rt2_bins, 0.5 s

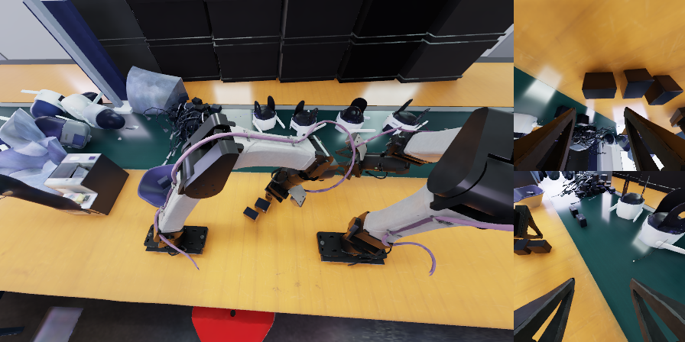R 279 -267 115, 45 73 -51, 85 -52 0, 72. L 176 -39 76, 20 36 -91, -87 50 1, 64. Camera -93 -5 594, 54 5 -84, 5 -100 -3

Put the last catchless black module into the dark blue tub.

0 128 128 128 128 128 128 48 130 128 115 132 125 127 72
